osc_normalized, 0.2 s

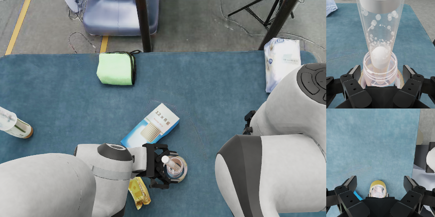R 330 -251 308, -2 -3 -100, -100 -1 2, 85. L 333 -73 79, -1 -82 -58, -100 0 1, 76. Camera 207 -53 880, 39 2 -92, -2 -100 -3

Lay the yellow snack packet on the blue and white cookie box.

[0.000, 0.000, 0.000, 0.000, 0.000, 0.000, -1.00, 0.001, -0.001, 0.003, -0.006, 0.002, -0.004, -0.81]
